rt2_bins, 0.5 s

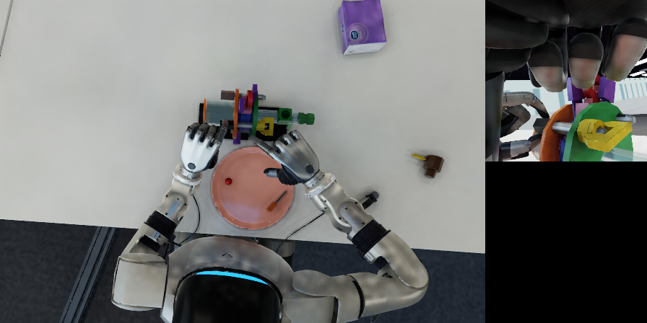R 246 -36 145, 17 66 -73, -63 -50 -60, 68, tips -21 -53 126, -20 -141 123, -1 -82 78, 13 -84 74, 29 -88 66. L 298 49 127, 75 -62 -22, 23 -6 97, 17, tips 22 76 131, 19 105 130, 20 80 83, 32 82 74, 44 86 63. Camera 132 -11 899, 12 2 -99, 13 -99 0

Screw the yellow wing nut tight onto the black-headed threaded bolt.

0 155 133 151 155 178 104 126 132 118 128 131 138 130 128 128 128 128 128 128 128 128 128 128 128 128 128 128 128 255 128 128 128 128 128 128 128 128 128 128 128 128 128 128 128
